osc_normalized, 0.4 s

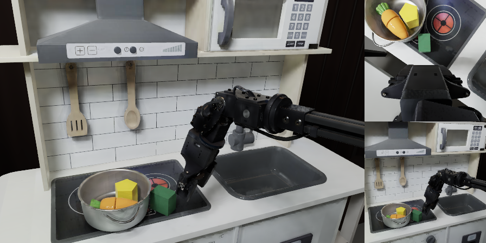R 261 88 73, 25 16 -95, 53 -85 0, 39. Camera -101 287 351, 83 -40 -38, -42 -91 4

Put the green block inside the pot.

[0.074, 0.055, -0.022, 0.008, -0.030, 0.070, -0.51]
